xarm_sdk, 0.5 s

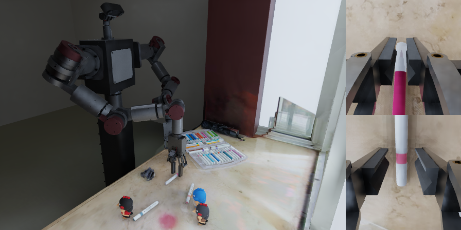R 427 -213 22, 0 0 -100, -96 30 0, 30. L 364 -100 27, 29 -54 -79, -88 -47 0, 11. Camera 744 -1148 687, -32 88 -34, 94 34 0
right.set_servo_cartesian([426.6, -213.4, 22.2, -179.9, 0.0, -107.2])
right.set_gripper_position(308)
left.set_servo_cartesian([364.2, -100.4, 27.5, -179.7, -37.9, -62.4])
left.set_gripper_position(112)

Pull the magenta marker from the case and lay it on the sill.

right.set_servo_cartesian([427.1, -213.3, 17.3, -180.3, 0.1, -107.4])
left.set_servo_cartesian([363.8, -101.2, 24.8, -179.8, -37.8, -62.3])
left.set_gripper_position(0)
